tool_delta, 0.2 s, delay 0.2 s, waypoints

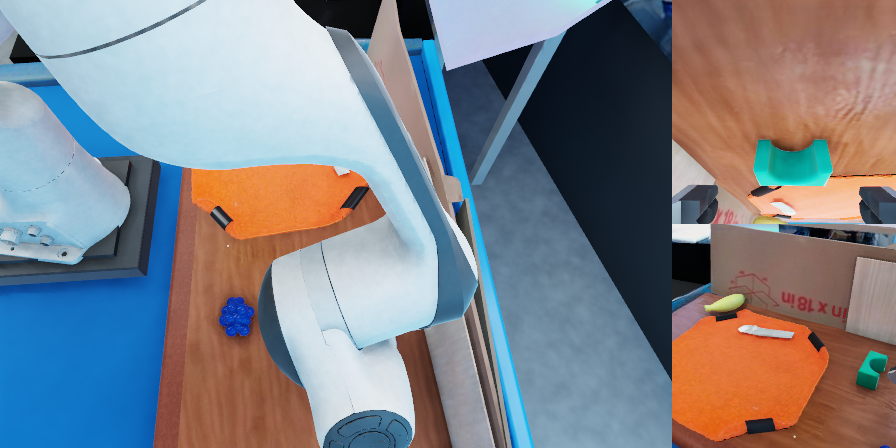R 14 575 209, -5 70 71, -100 0 -7, 78. Camera 631, 1 89 46, 100 -1 0

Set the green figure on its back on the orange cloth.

R495504549499501500500
